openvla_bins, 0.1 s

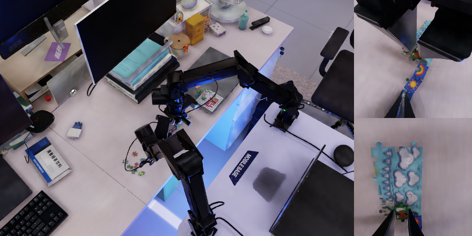R -8 17 1424, 1 56 83, 65 62 -43, 13. L -45 66 1396, 24 -27 93, 95 26 -17, 0. Camera 1219, 0 -55 -84

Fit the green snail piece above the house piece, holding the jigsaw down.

127 127 128 128 128 128 29 128 128 128 128 128 128 0
